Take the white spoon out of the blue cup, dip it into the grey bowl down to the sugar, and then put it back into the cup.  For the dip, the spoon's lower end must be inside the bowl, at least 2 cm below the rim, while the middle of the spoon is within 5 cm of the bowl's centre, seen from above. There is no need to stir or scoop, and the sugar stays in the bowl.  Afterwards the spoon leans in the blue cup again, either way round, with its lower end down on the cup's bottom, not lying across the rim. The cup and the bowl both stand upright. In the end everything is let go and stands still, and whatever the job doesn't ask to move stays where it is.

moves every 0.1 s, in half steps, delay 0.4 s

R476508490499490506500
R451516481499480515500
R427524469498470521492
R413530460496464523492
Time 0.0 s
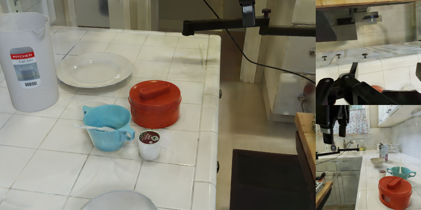C534 R545566418516595474475479406088e640477385

R422528464498468519494
R420528465498468521500
R416528465496466523500
R425522470496470521500
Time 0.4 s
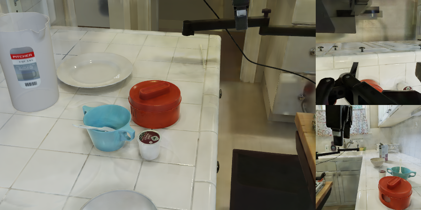C534 R540567417513596476482478404087e639477386

R423524468496468521492
R416524467496466523492
R423520470496470521493
R419520469496468521500
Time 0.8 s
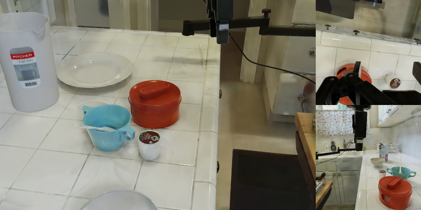C534 R527572411506597477503477403080e633476388

R412520468496466523500
R417516473496470521500
R413518472496468521492
R409520471496466521492
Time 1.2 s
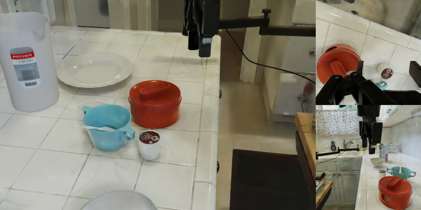C534 R517576406499597476521477405072e627475389

R416518476496470521494
R410520475498468521500
R405520474498466523500
R414516476498470521500
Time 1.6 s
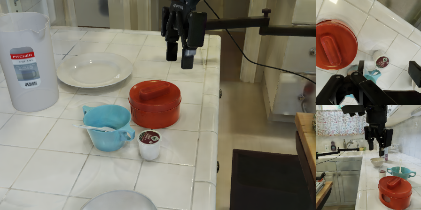C534 R507580401493596475538479410067e621475390

R410520475498468521493
R405522472496466523493
R412518476498470521494
R410520477498470521500
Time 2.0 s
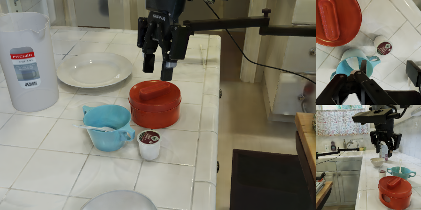C534 R496583396487595472554483418064e612475390

R414518478498472521500
R419516479498474521500
R429512483499478516500
R438510486501480514492
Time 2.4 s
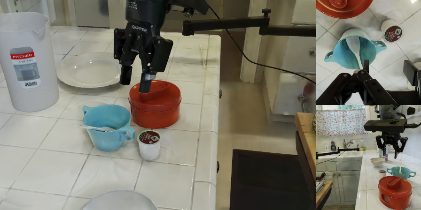C534 R486587392483593468568488427057e603476389

R444506486501484514492
R451502487498486513494
R457502488498488511500
R459500490500490510500
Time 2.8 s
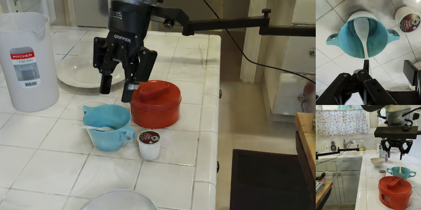C534 R477590389480591465577493436056e595478387

R462500491500492510500
R461500489500492510500
R464500491500492508500
R470498494499494506500
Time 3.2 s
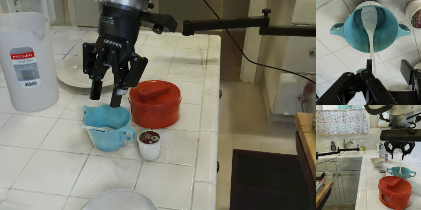C534 R473591387478591463581496441049e591480387

R475496497499496506500
R479496498
R481494498
R481494498
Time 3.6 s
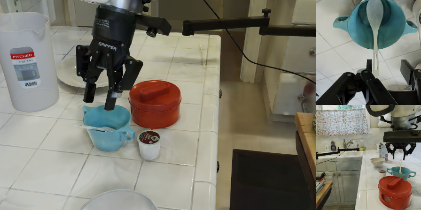C534 R470592386477590463583498445049e589481386

R484496499
R490498500
R494500499
hold
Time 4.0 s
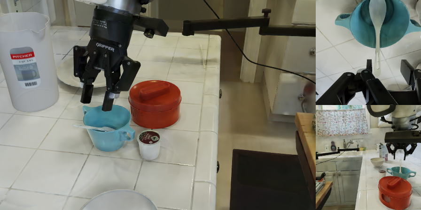C534 R469592386477590462584499446049e588481386

hold
hold
hold
R491512483500500500486
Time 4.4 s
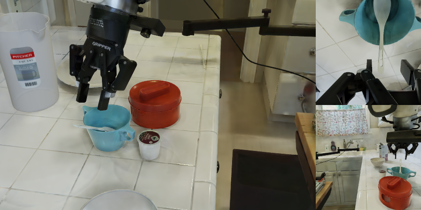C534 R467591386476589462584500446049e587481386

R477526466500500500486
R471540457500500500488
R469552455
R475552466
R479548476
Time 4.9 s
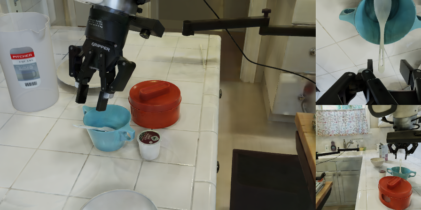C534 R467592385475589462584500446046e587481386

R485536487
R488524492
R493510497
R496500499
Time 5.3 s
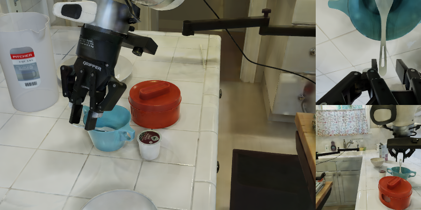C534 R463599378475589462584500446034e581484384

R498494500500498500466
R498492500500498500466
R500494500500498500468
R502496500500500498477
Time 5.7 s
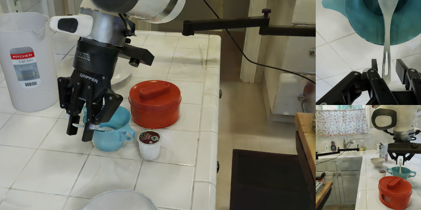C534 R461603377476589462584500446034e578486383

R504498499500500498487
R504498499500500498488
R501476496500500498488
R498454490500500498488
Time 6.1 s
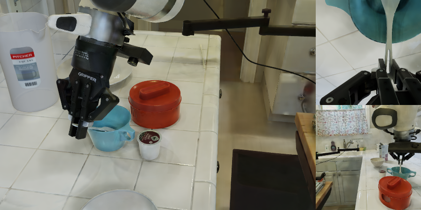C534 R461602377475589462584500446013e578486383

R493424487495500497490
R495398487491502496490
R500402490489504494490
R505414495491504494490
R512446500495504495490
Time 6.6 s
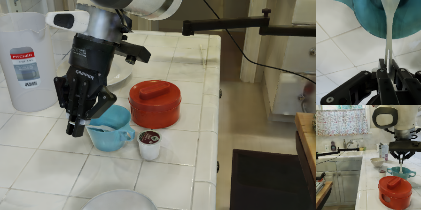C534 R459600376475589461584501446012e578486383

R517474503499502494490
R519490504501502494490
R519496504501500494490
R518496507501500494490
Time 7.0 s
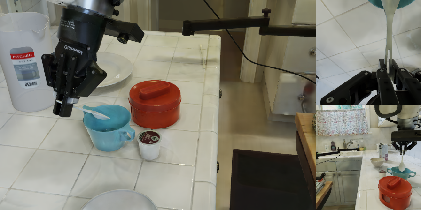C534 R456587374474586456584498446012e581484384

R518496507501500494490
R516494507
R511494504
R509494502
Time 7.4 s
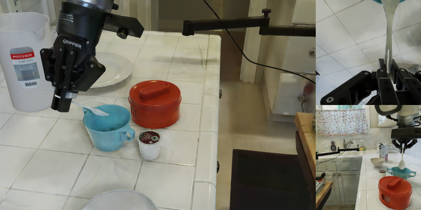C534 R456585374474586456584497445012e582484384

R506496501
R504500499
R504502499
R504504499
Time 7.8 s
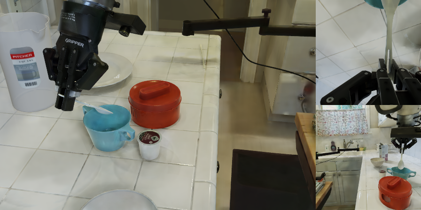C534 R458585374476587456584495445012e583483384

R504504499
R502502498
hold
hold
hold
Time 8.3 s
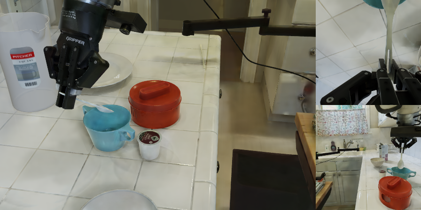C534 R458584375476587456584495445012e583483384

R503476475492502500490
R505452452481502498490
R512450426471502496490
R515452409463502497490
R517464407460504495490
R519476407460504495490
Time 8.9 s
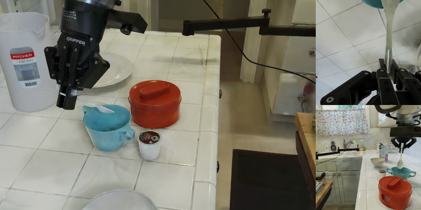C534 R459584374476587456584495445012e583483384

R518482405460502493490
R515482411462502495490
R511484410460500495490
R507484409458500496490
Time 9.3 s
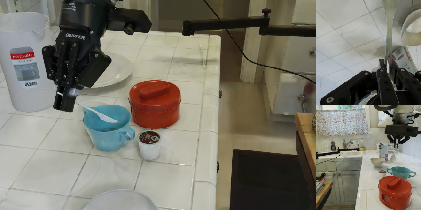C534 R462577361479579442583483446012e586482384

R502486418460500495490
R496494417460502495490
R490500414460502493490
R487504421462502495490
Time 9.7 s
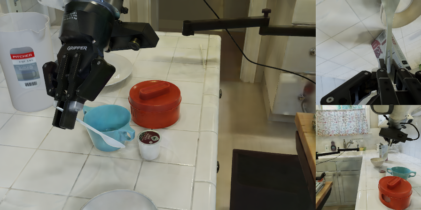C534 R465575346482568429581469450012e586482383

R487532435471502497490
R487552454480502500490
R490562467486502501490
R486550480490502502490
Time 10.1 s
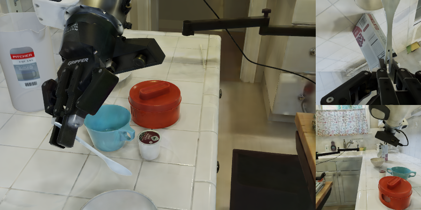C534 R468572334484556419579458456012e586482383

R484544491493502503490
R483538497493502505490
R484534499495502505490
R484534499495504505490
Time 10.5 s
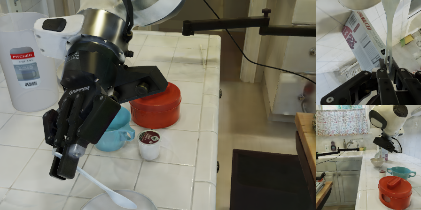C534 R470578325486547413578451461012e581484381

R482532500495504505490
R482526500495504505490
R480526502497504505490
R480526502497504505490
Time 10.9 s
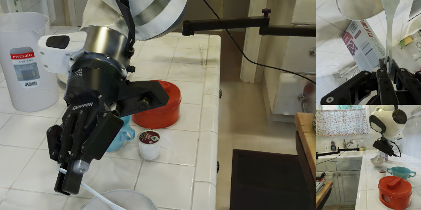C534 R470583324487547413578450462012e579486381

R480528502497504505490
R480526502497504505490
R480522502497504505490
R478516500497504505490
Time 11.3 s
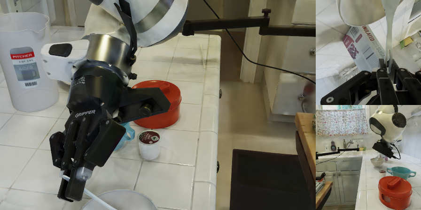C534 R471585324487546412578450462012e578486381

R478512500495504505490
R480510500497504505490
R482508501
R486504501
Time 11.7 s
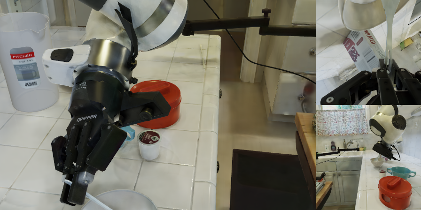C534 R471587324487546412578450462012e577487381

R487500498
R491498498
R496498499
hold
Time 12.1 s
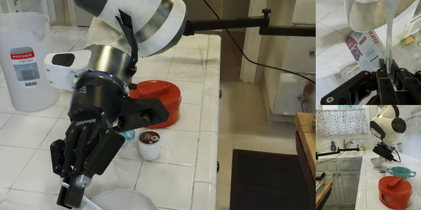C534 R470589325485544412578451462012e575488381

hold
hold
hold
R498472498
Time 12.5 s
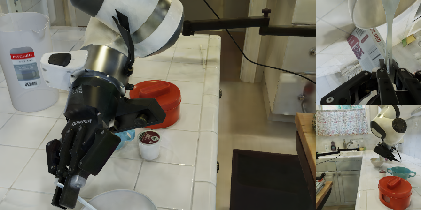C534 R468589324484544412579451462012e575488381

R492444500
R485410519506500499490
R486386541510500500490
R495408570523498504490
R506440593532498506490
R514474593534498506490
R514496593537500503490
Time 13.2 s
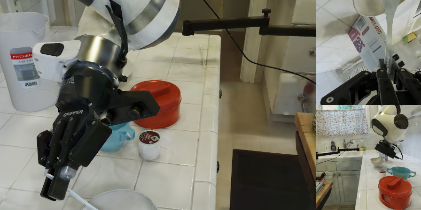C534 R465583325483544412579452461012e576487381

R512508593539500503490
R513508589537500503490
R508506592538498505490
R504506595538498505490
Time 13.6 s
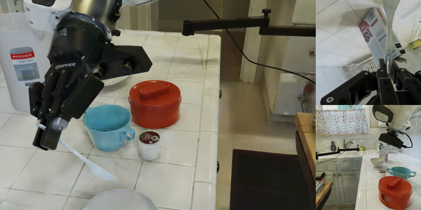C534 R462574337481555419581462455012e581484383

R502504595536498505490
R496504596534498508490
R492502597532498510490
R491502591531498510490
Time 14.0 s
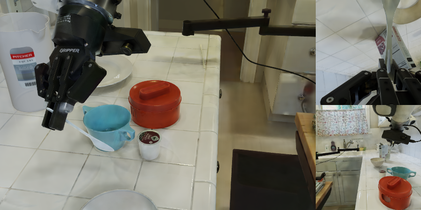C534 R461576350478568430582474449012e584483384

R499524578528496509490
R507548568526494507490
R513548546521492504490
R521566533518492500490
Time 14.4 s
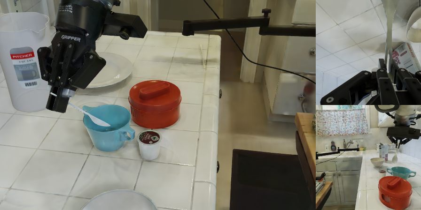C534 R458578364475578443583487446012e584483385

R527578521518492500490
R528580517516494499490
R529578513514494499490
R526564509510494498490
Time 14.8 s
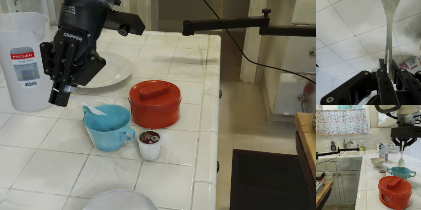C534 R456582373472582451584497446012e583483385

R522552510506496499490
R520536508
R516526507
R515514503
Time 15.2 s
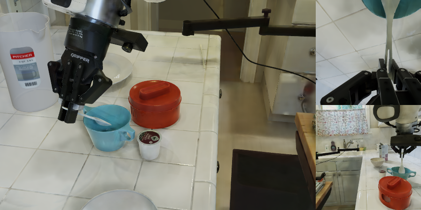C534 R458593375472585455585500447012e580485385

R513508502
R515502501500502500532
R515500501498504498532
R515500501498504498532
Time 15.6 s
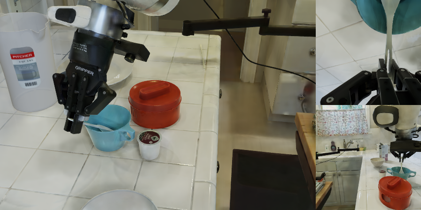C534 R459599376473586457585500448012e578486385

R516500501500504498523
R522482510500504498514
R528464519500502498505
R536440530500502498526
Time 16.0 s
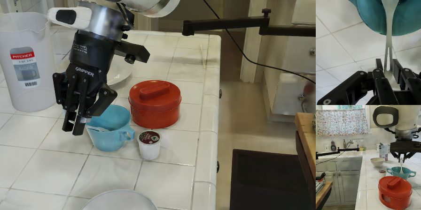C534 R459599377473586457585501448026e578486385

R546420538500502498526
R551422533499500496524
R556434526499500494515
R554458514498498492506
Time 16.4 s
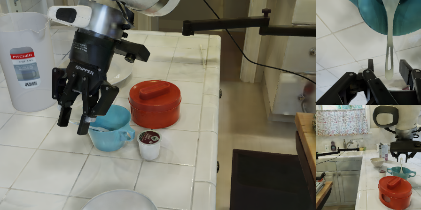C534 R459599377472586457585501447045e578486385

R548480505498498492500
R543494502498498492500
R539498501500498492500
R537498501500498492500
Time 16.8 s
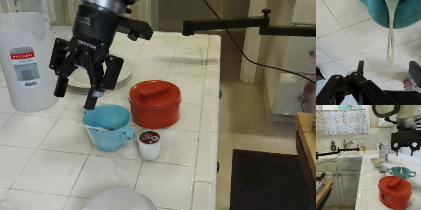C534 R460588383470585457584503446071e584483386

R535496501501498494500
R529494501
R522492500
R514494499
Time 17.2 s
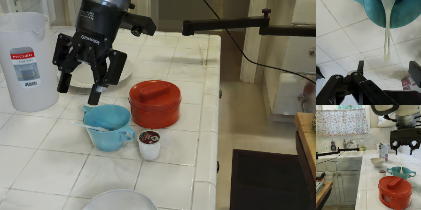C534 R461587383471585457584502446071e586482387

R506496499
hold
R496504499
R494504499
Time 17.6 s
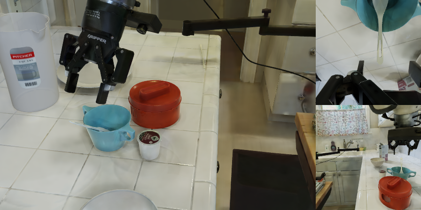C534 R465587383473586457585500447071e588481387

R494504499
R494504499
R494504499
R494504499
R494504499
R494504501
R494504501
R494502503
R494502503
R492500502
R492498502
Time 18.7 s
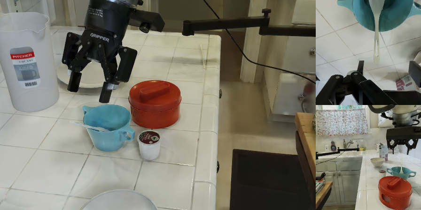C534 R466586383473586457585500447071e589480387

R492498502
R494498501
hold
hold
hold
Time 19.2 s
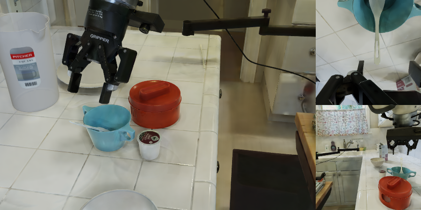C534 R466586383473586457585500447071e589481387

hold
hold
hold
hold
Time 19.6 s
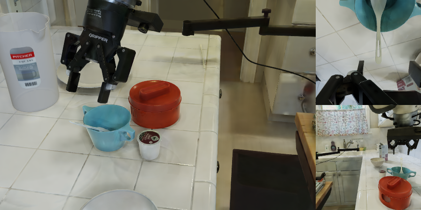C534 R465586383473586457585500447071e589481387

hold
hold
hold
hold
